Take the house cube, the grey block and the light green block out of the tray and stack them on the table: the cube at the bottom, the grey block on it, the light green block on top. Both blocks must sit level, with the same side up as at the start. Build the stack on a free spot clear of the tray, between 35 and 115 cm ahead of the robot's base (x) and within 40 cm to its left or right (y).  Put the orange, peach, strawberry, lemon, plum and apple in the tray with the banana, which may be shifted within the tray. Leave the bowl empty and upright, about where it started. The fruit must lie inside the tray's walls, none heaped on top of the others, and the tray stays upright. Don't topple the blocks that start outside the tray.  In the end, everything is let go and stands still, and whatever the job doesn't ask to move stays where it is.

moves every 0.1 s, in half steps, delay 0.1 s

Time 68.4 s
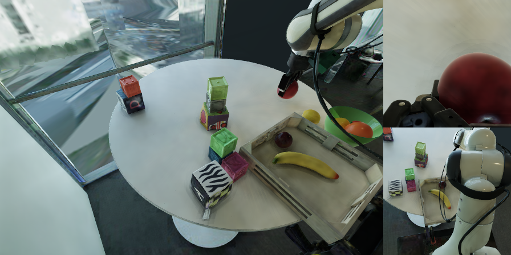C546 R595616410498600502427500432073e610493304

R504420384495470495490
R505440378495472495490
R507454379497472495490
R508460385499472494490
R507466387501472494490
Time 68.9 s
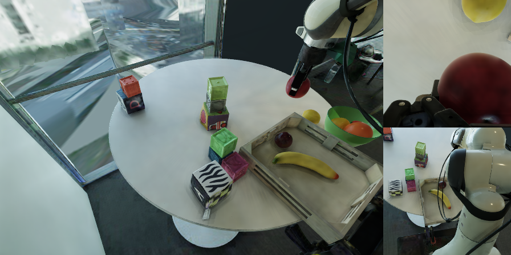C546 R594604392498600499440498420073e613479291

R505470387503470496490
R505474389503472496490
R507480389503472496490
R507484389505472497490
R506488393505472497490
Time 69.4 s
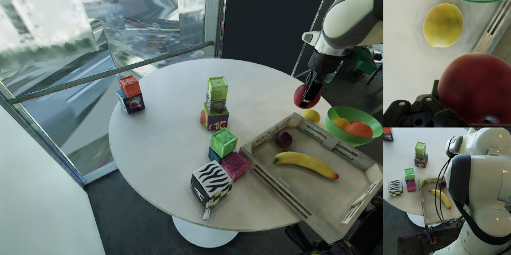C546 R593602372499600498457498410073e617469279

R504498395505470497490
R501506396505468497490
R500512402505470497490
R502530415504470499490
R502542431504470499490
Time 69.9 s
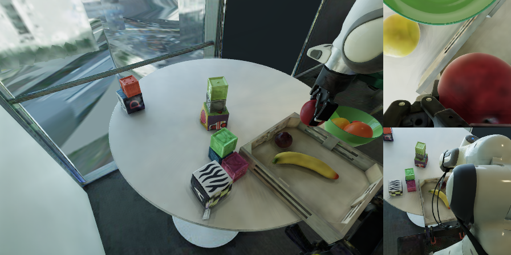C546 R592605356499600498472498404073e620465271

R503546446502472498490
R503538464502480498490
R502536482502488498490
R501534496502492498490
R499534504
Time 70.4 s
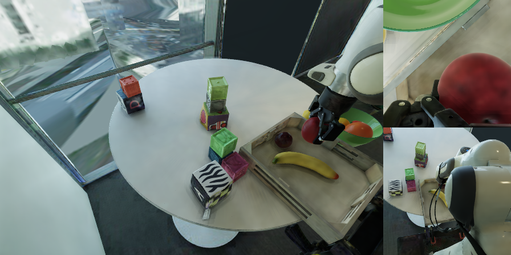C546 R592613346500600499486499401073e620465270

R499530506
R496526507
R496522507
R496520509
R496516509
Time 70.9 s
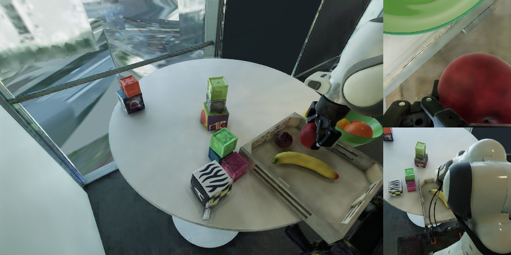C546 R593619345500600499488499401073e618467274

R499510504
R502504500
hold
hold
hold
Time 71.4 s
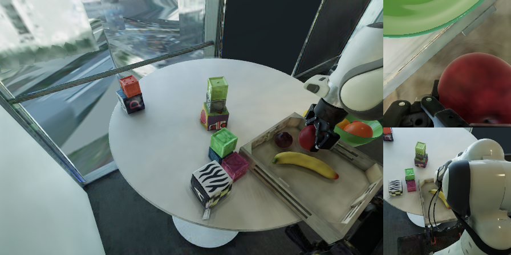C546 R593621345501600499488499401073e617467275

R499498504
hold
hold
hold
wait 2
R502498500500500500515
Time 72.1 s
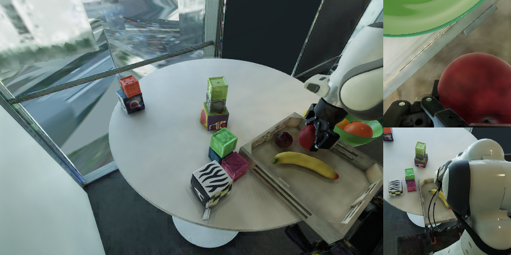C546 R593620345500600499487499401073e617467275

R502498500500500500515
R500498498500500500515
R498498498500500500510
hold
hold
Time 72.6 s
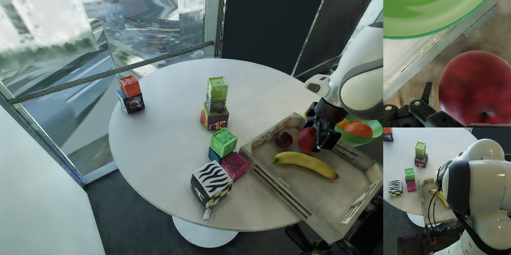C546 R593620346500600499487499401088e617467275

hold
hold
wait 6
R503474496500504500500
R506450493
R513412507498512500500
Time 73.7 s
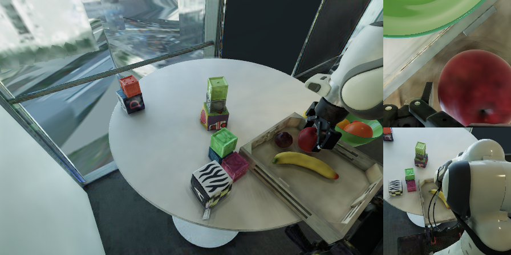C546 R593619346500600500487500401088e618467273

R519382518496518497500
R530390543495520497493
R540410562495520495493
R546438571495518493495
R552476582496518491500
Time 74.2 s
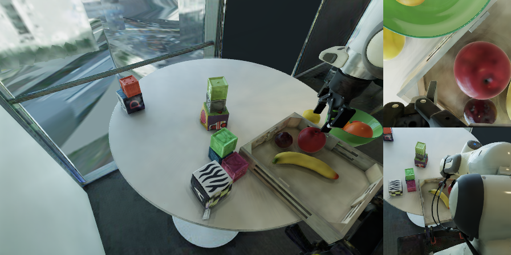C546 R595602351497600499478499402081e624463265

R554500591494516491500
R554518595492516490500
R549536596492516490500
R542546591491514492500
R533550578491514494500
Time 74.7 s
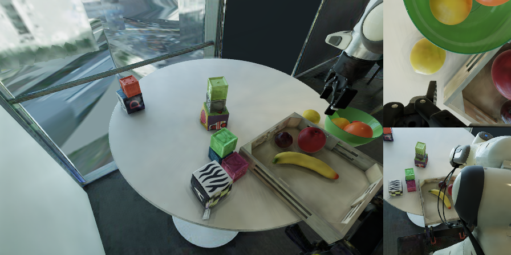C546 R605599366499600499468499405081e623465271

R526548569491510496500
R521540554493508496500
R518536543493506496500
R514534532493504496500
R511532527494504499500
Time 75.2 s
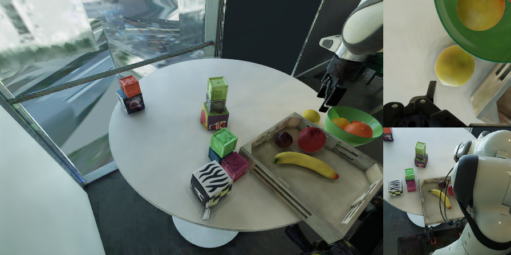C546 R608605373500600498462498407081e620469280

R512532523494504499500
R512532523494504499500
R512532523494502499500
R511532525496502499500
R510528522
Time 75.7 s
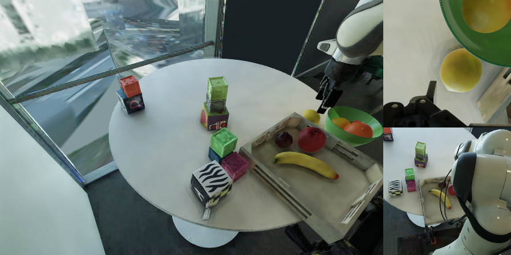C546 R609608375500600497460497408081e619471283

R508524520
R506520520
R504516519
R504516519
R505516517
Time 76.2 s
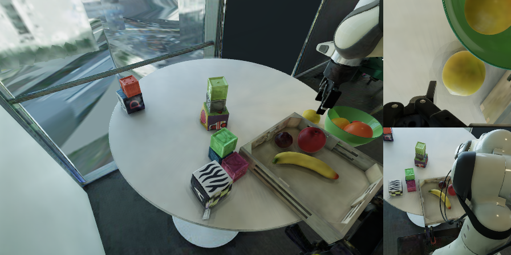C546 R609610376500600496460497409081e619472285

R503514515
R502512511
R499506504
hold
R496496497
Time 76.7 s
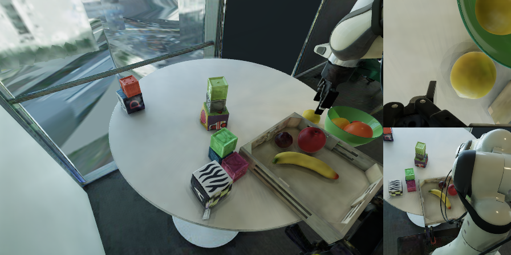C546 R610612378500600496460496408081e618474287

R499494496
R499494494
R501496494
R501496494
R501496494
R501494496
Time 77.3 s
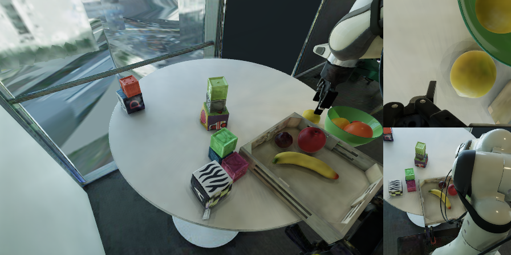C546 R610612378500600495460496408081e618474287

R501494496
R501496496
R501496496
hold
hold
R503502496
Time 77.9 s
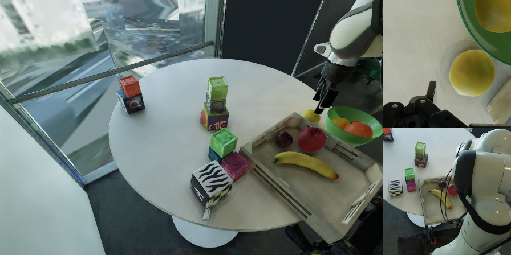C546 R610611378500600495460496408081e618474287

R503502496
hold
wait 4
R499522506
R498542510
R498544512
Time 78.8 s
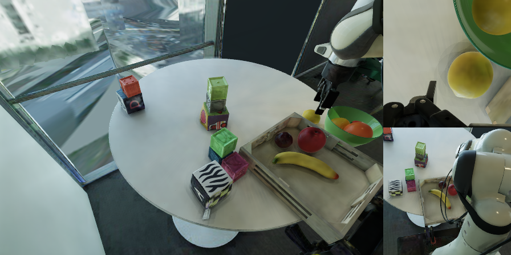C546 R610612377500600495460495409081e618474287

R497554514500500498500
R497556514
R495556515
R494548519
R494542519
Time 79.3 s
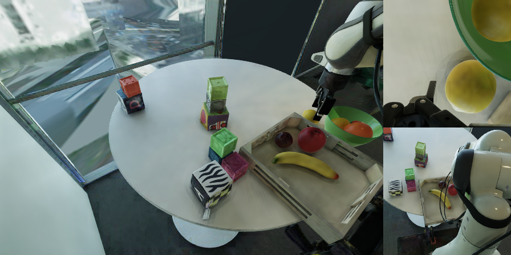C546 R611618376501600493459494409081e617476290

R494536521
R494534521
R494532521
R495526515
R496522509
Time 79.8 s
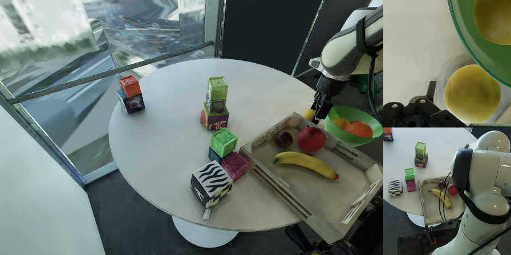C546 R611622375501600493459494409081e616478292

R496518511
R496516511
R496516511
R496516511
R496516511
R496516509
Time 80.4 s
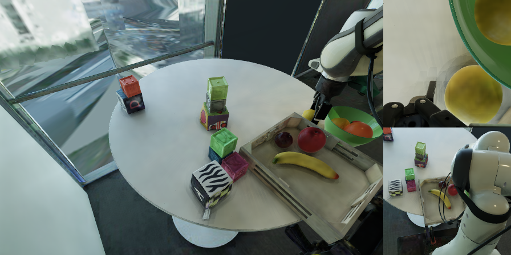C546 R610623376501600494459495409081e616479293

R496512507
R499506506
R499500506
R499498506
R499496506
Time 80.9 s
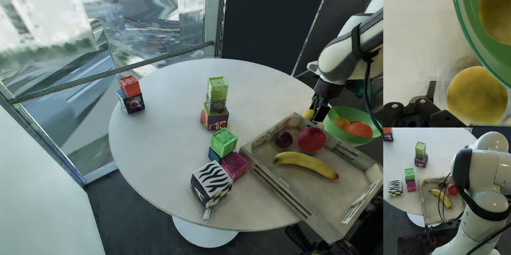C546 R610625376501600495460496409081e616480294

R499498504
hold
hold
hold
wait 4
R500498498500502500460
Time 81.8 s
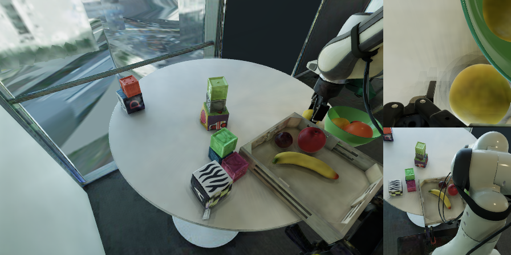C546 R610625377501600495460496409081e616480294

R500498498500502500460
R500498498500500500460
R500498498500500500460
R500498498500500500460
R501500496500500500460
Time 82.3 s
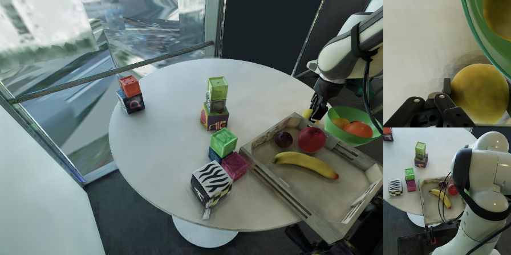C546 R610625377501600495459496409054e616479294

R497474493500500500460
R494450489500500500460
R488408489
R484370488500498500490
R486350468502494498490
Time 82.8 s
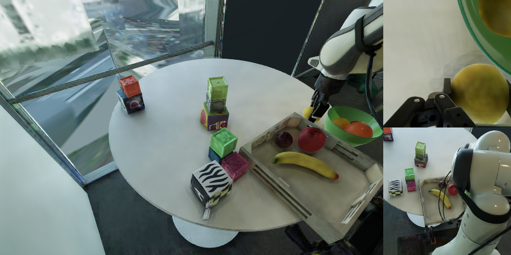C546 R609620377499600495460495409054e617477291

R491346447503490496490
R499368410503490495490
R505390378503490495490
R512426366505490495490
R514452364505492497490
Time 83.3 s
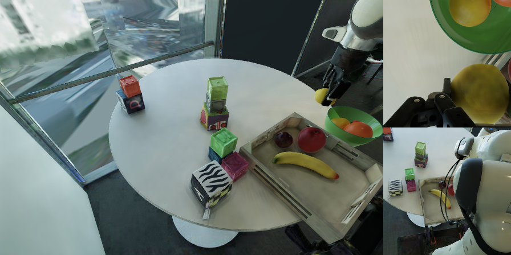C546 R606596369499600495467495406054e623466274

R517468371505492497490
R515484379505492497490
R514496384507492497490
R511502390509494498490
R507520397511492498490
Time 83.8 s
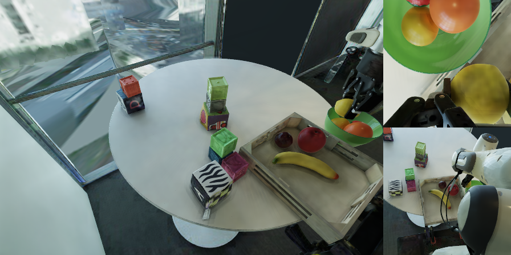C546 R609592346500600494474494404054e632460255

R506534403510492500490
R502542411510492500490
R502556421510492500490
R502566433510490500490
R500572441510490500490
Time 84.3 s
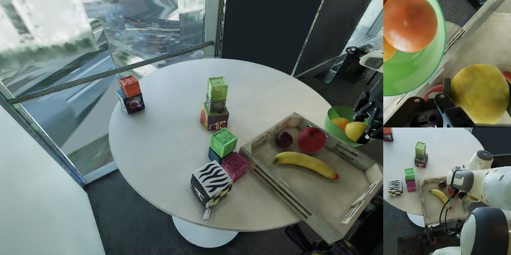C546 R611601331500600496478496403054e635459248

R499578455508488500490
R500578471506488499490
R499566485506490499490
R499560496504492499490
R498552500504494499490
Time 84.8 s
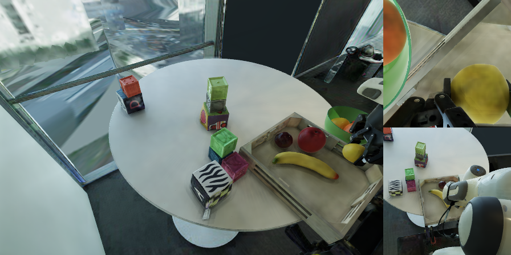C546 R611613324500600498483498402054e632460254

R496546501
R495536503
R495530503
R495524505
R494522507
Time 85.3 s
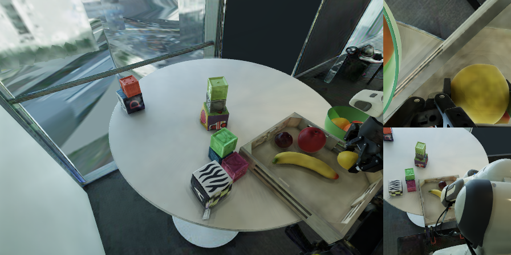C546 R611620324501600498484498401054e628461261

R494518507
R496514501
R496508497
R496504497
R494502499
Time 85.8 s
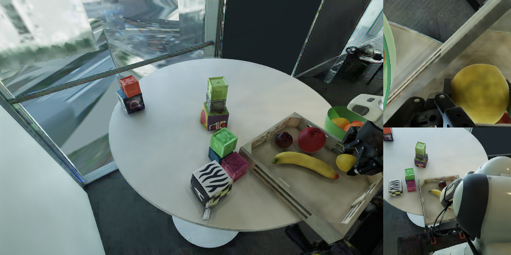C546 R612622323501600497484498401054e626462264

R494500499506498501490
R494500499506498501490
R494500499
R494502499
R496502497
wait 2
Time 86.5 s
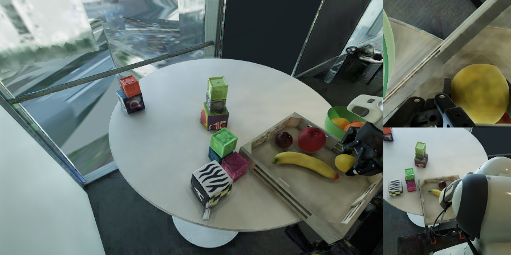C546 R611622323501600500485500401054e626462264

hold
hold
hold
hold
hold
R500498500500500502515
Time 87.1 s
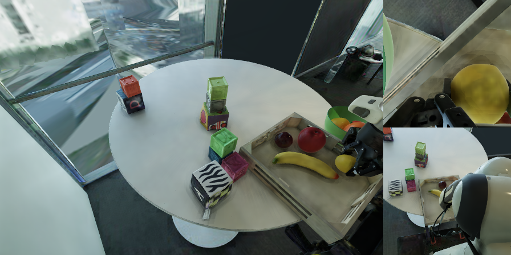C546 R611622323501600500485500401054e626462264

R500498500500500502515
R500498500500500500515
R498498500500500500510
hold
hold
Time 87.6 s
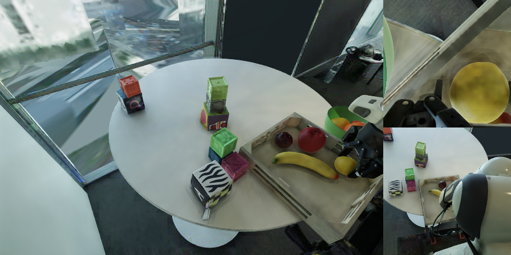C546 R611622323500600500484500401069e626462263

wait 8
R501480494500508498500
R501460488500516498500
R501442488501530496500
R504430489501542496500
R511424496501550494500
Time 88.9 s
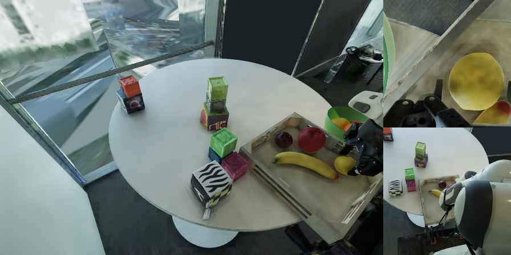C546 R610618323502600501476501403069e629461259

R516426503502554492500
R522430511502556492507
R526436522502556492507
R532444533500554490506
R536450542500554490500
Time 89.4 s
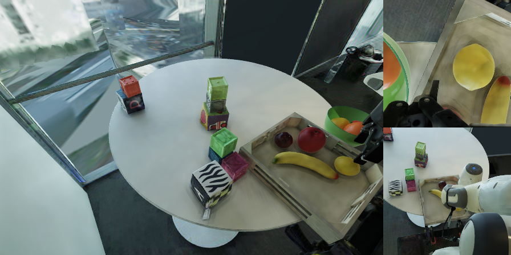C546 R611605325505600501446504416076e635459245

R539460549499554487500
R542468554499554487500
R543478558499554487500
R545486560499554487500
R544498562496554489500
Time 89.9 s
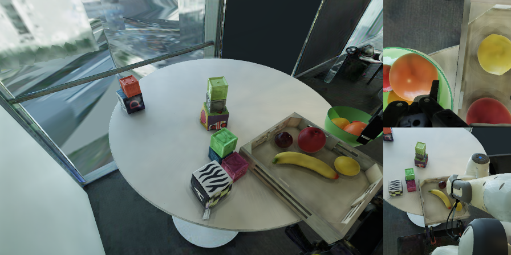C546 R617596334510599501419509442076e635459244

R544506564496554489500
R533512548494540491500
R531518545494536491500
R528520541494532491500
R528518541494532491500
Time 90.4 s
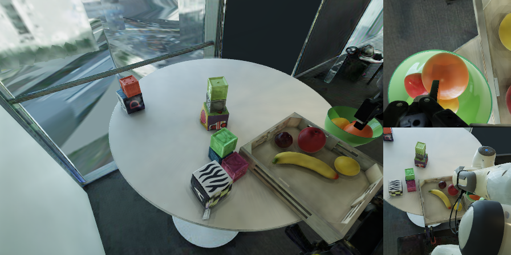C546 R622596342513599499407511464076e634459249

R524516534494524491500
R522518529495522493500
R520520523495520493500
R520522521495520493500
R520524521495518493500
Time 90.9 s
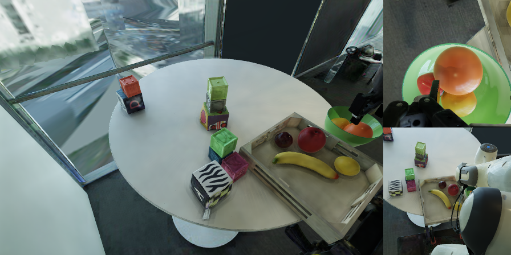C546 R625597346515599497403514479076e632460255

R518524520495518493500
R520524521495518493500
R517520518495514495500
R516516513495508495500
R512514511495504497500
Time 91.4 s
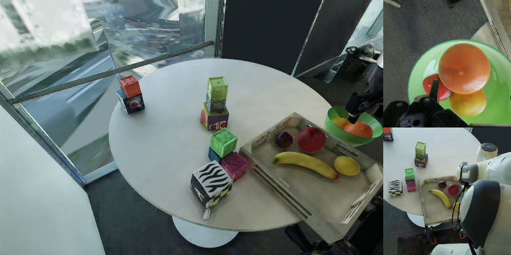C546 R626599349516599496402515488076e631461259

R511512508495504497500
R511512506495502497500
R511512504495502497500
R509510504495502497500
R505508503
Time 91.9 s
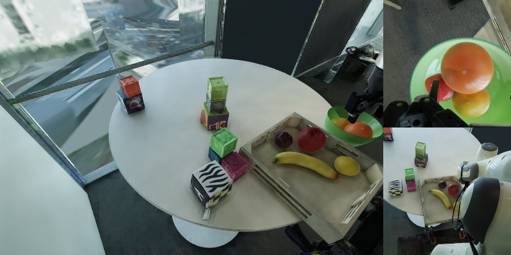C546 R627600349517598494402516489076e631461261

R502504502
hold
hold
hold
hold
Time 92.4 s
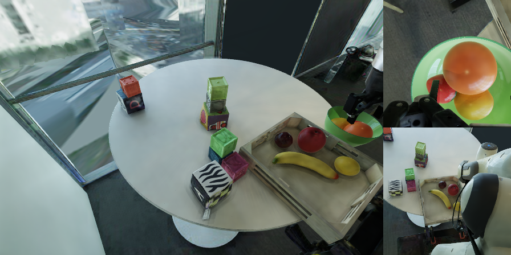C546 R627601350517598493402517489076e630462263

hold
hold
hold
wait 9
R504522501
R509540506
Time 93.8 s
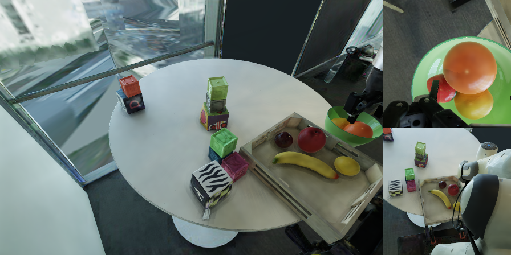C546 R627601350518598493402517489076e630462263

R511558508
R512568511
R510564512
R508558512
R507550514
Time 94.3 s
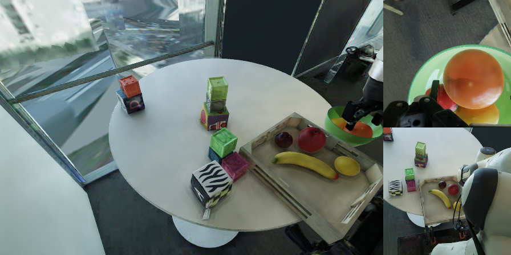C546 R629608348518598492402517489076e629463268

R507544514
R507536514
R505532513
R505532513
R505530513
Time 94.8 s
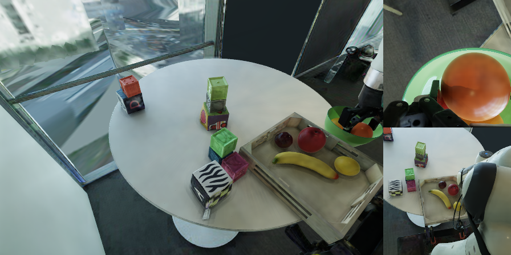C546 R630613348518598492402517489076e629464271

R507526508
R506522501
R506518501
R505514505
R504512509
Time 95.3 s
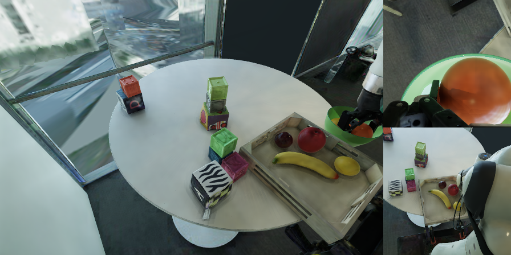C546 R630615347518598491402517489076e628465273

R504510511
R504510511
R504510511
R504510509
R501508506
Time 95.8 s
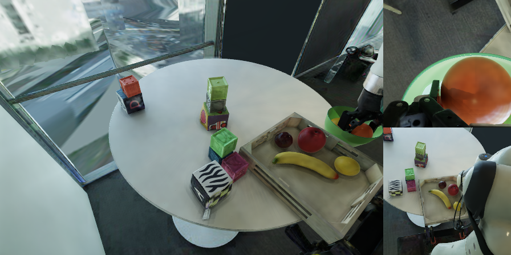C546 R630615348517598493402517489076e628465273

R499506504
R498504502
hold
hold
hold
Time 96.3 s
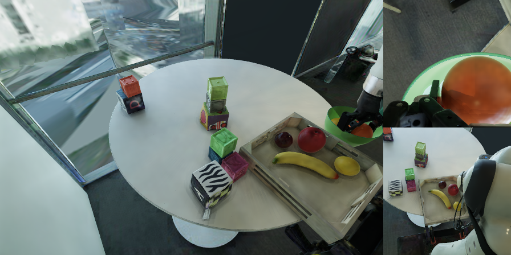C546 R631616348517598493402516489076e628465274

hold
hold
hold
hold
hold
R500498502500502500460
